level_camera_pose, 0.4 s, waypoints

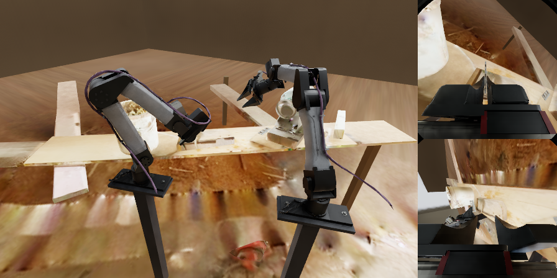R 158 408 997, -76 55 35, 61 79 10, 44. L -110 485 878, -26 18 95, 87 -38 31, 5. Camera 586, 0 53 85, 100 0 0
R539602499424555535561579510044 L472621469474518595587462531005

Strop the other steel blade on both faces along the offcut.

R540602499424555535561579510044 L475621470472517594593530522000
